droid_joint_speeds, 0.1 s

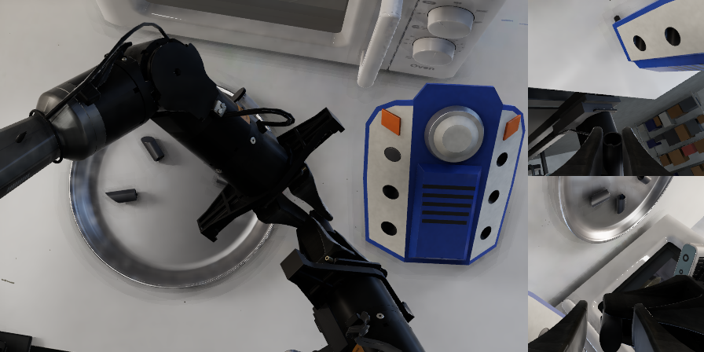R joints 69 65 -23 -84 29 -16, 192 -67 165, 68 45 -57, 11 71 69, 30. L joints -31 106 -72 -55 61 -48, 218 -55 161, -28 -69 -67, 70 -62 35, 12. Camera 83 -32 893, 22 4 -98, 18 -98 0

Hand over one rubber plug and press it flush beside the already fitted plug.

[0.00, 0.00, 0.00, 0.01, 0.00, -0.01, 0.70, 0.00, 0.00, 0.00, 0.00, 0.00, 0.00, 0.93]
